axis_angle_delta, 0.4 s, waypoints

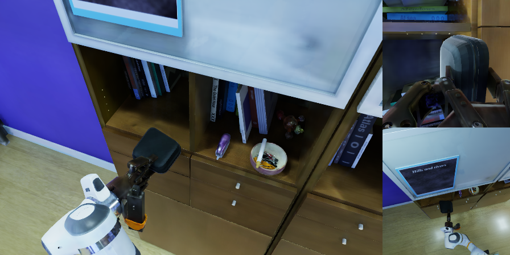R 657 252 55, 94 -26 -19, -19 5 -98, 46. Camera 238 -19 756, 63 23 -74, 33 -94 0

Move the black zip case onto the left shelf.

position: 9.4 1.1 -0.9; rotation: 0.12 0.12 0.99 6.6; gripper: 0.6
